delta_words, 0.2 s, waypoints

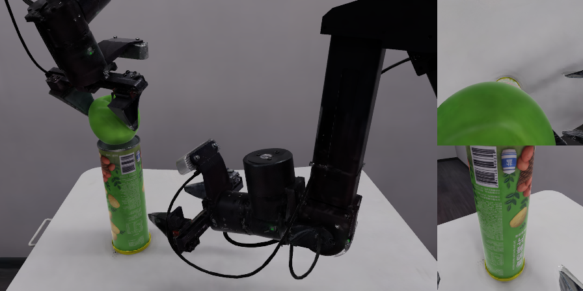R -71 324 473, -84 21 50, 51 0 86, 87. L -167 201 528, 20 91 35, 88 0 -48, 78. Camera 447, 0 42 91, 100 0 0

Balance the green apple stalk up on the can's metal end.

R down 1 tipaway 0 open 1 L down 1 tipaway 0 open 10
